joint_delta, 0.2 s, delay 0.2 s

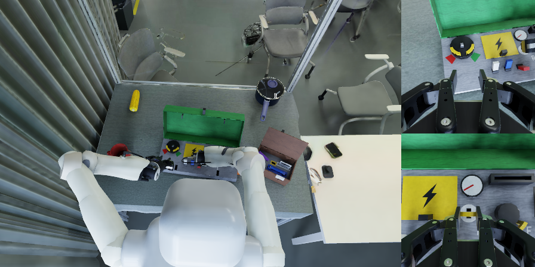R joints -84 5 135 -67 -81 41 -9, 475 -34 82, 44 -4 -90, -9 -100 0, 28. L joints -88 40 -123 -120 40 51 12, 407 166 185, 60 -16 -79, -26 -97 0, 38. Camera -22 -19 1273, 47 2 -88, 5 -100 1

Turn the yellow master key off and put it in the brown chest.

R489482517473594456552472 L500500500500500500500501
